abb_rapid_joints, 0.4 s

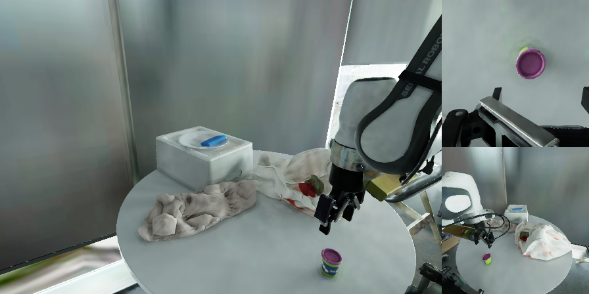R joints -5 3 9 -162 -4 167 3, 371 35 142, 2 -1 -100, -10 100 -1, 84. Camera 69 507 529, 83 -43 -36, -45 -89 2
MoveAbsJ [-4.5,3.2,9.2,-161.7,-3.9,167.0,2.7], vmax, fine, tool0;
g_MoveTo 83.6;

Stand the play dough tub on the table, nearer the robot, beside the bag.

MoveAbsJ [-6.5,1.6,11.2,-162.6,-1.5,165.3,-0.5], vmax, fine, tool0;
g_MoveTo 83.8;
